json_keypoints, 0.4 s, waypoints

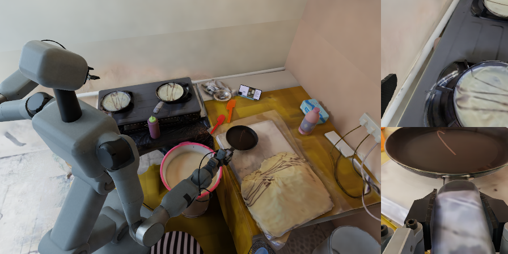R 514 -457 72, 94 -10 -33, -11 -99 -1, 37. L 422 454 310, 77 -29 -58, -37 -93 -3, 100. Camera -249 -698 1196, 54 36 -76, 55 -83 -1
{"right": {"points": [401.5, -444.7, 111.8, 517.0, -428.6, 71.9, 510.8, -484.9, 71.5]}, "left": {"points": [329.7, 488.6, 379.2, 399.5, 398.3, 308.5, 443.7, 510.2, 311.7]}}

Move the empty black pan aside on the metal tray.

{"right": {"points": [385.7, -431.8, 91.0, 497.1, -404.0, 50.9, 499.8, -444.2, 50.6]}}
